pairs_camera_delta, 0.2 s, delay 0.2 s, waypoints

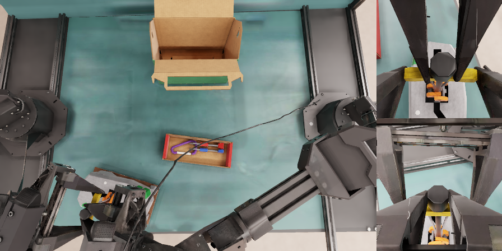R -187 167 411, -87 -16 46, 26 -95 15, 18. L -196 168 437, 70 33 63, -27 94 -19, 65. Camera 681, 2 -19 -98

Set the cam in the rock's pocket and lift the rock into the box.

R: position x=+0 y=-1 z=-8 rotation rx=-0.4 ry=-1.3 rz=-0.1 grip=-18 | L: position x=+0 y=-2 z=+6 rotation rx=+0.4 ry=-0.6 rz=-0.1 grip=-10
